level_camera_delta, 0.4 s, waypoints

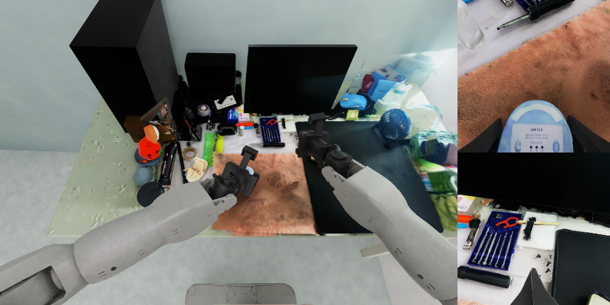R 252 627 456, -18 48 86, 98 0 20, 0. L 59 679 333, 35 72 59, 86 0 -51, 58. Base. Head 0 59. Camera 724, 0 85 52, 100 0 0

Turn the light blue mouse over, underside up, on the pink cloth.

R500500500500500500500 L501508499500500500495 B500499500
